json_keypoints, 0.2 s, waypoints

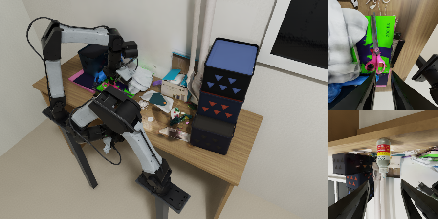R 101 -51 103, 89 -19 -41, 20 98 -2, 62. L 267 189 123, -3 21 -98, -99 -13 0, 31. Camera -321 -546 869, 56 40 -73, 59 -81 1
{"right": {"points": [-5.5, -27.7, 152.1, 93.0, -91.0, 103.5, 109.8, -10.8, 102.1]}, "left": {"points": [271.1, 163.7, 240.1, 242.1, 185.7, 123.0, 292.7, 192.4, 122.8]}}

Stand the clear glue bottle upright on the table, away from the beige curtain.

{"done": true}
